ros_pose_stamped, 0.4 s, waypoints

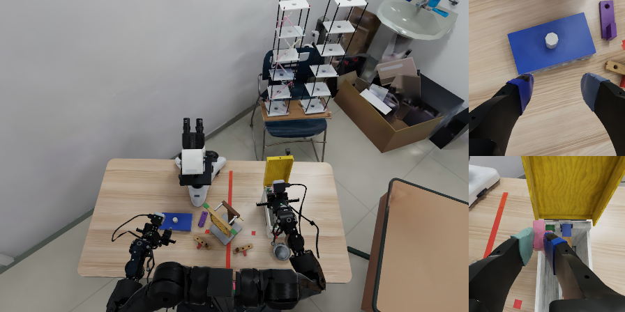R 390 -174 259, 81 13 -57, 16 -99 -1, 10. L 256 274 146, 62 -18 -77, -28 -96 -1, 45. Camera -104 -26 1325, 52 1 -85, 3 -100 1
right_pose: {position: {x: 0.3902, y: -0.1741, z: 0.2586}, orientation: {x: -0.884, y: -0.068, z: -0.461, w: 0.039}}
right_gripper: {position: 0.0099}
left_pose: {position: {x: 0.2556, y: 0.2738, z: 0.1457}, orientation: {x: 0.930, y: -0.134, z: 0.339, w: 0.046}}
left_gripper: {position: 0.0446}

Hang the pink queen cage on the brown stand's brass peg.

right_pose: {position: {x: 0.2967, y: -0.1184, z: 0.2431}, orientation: {x: -0.847, y: -0.269, z: -0.436, w: 0.139}}
right_gripper: {position: 0.0000}
left_pose: {position: {x: 0.2555, y: 0.2738, z: 0.1458}, orientation: {x: 0.930, y: -0.134, z: 0.339, w: 0.045}}
left_gripper: {position: 0.0439}
